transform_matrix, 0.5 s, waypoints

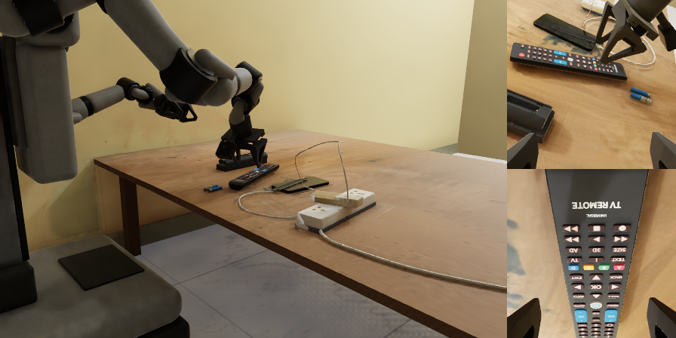R 467 -123 64, 32 13 -94, -37 93 0, 61. L 452 165 166, 16 -96 -24, -91 -24 33, 63. Camera -258 -1025 341, 62 75 -25, 77 -64 0
right matrix: -0.871 -0.373 0.319 0.467 -0.351 0.928 0.126 -0.123 -0.343 -0.002 -0.939 0.064; gripper: 0.061
left matrix: 0.369 -0.915 0.164 0.452 -0.169 -0.240 -0.956 0.165 0.914 0.325 -0.243 0.166; gripper: 0.063

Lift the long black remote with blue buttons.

right matrix: -0.873 -0.374 0.312 0.474 -0.353 0.927 0.123 -0.121 -0.335 -0.003 -0.942 0.025; gripper: 0.062
left matrix: 0.369 -0.915 0.164 0.452 -0.168 -0.239 -0.956 0.165 0.914 0.325 -0.242 0.166; gripper: 0.064
